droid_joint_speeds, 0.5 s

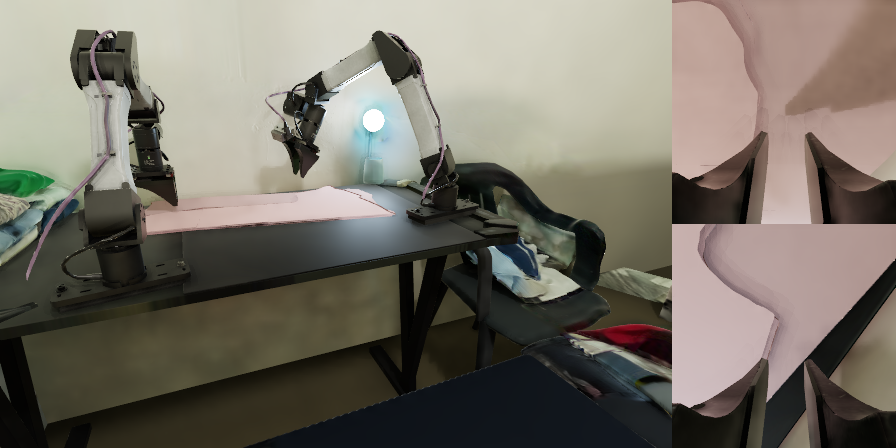R joints 30 115 90 -50 -25 -82, 358 -113 83, -1 48 -88, 91 38 19, 25. L joints -11 122 92 -58 0 -92, 401 247 35, 5 0 -100, 99 -16 5, 25. Camera -642 315 312, 82 -46 -35, -49 -87 0

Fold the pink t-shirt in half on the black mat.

[0.03, -0.15, 0.05, -0.19, 0.00, 0.02, 0.54, 0.02, -0.14, 0.10, -0.25, 0.01, 0.02, 0.53]
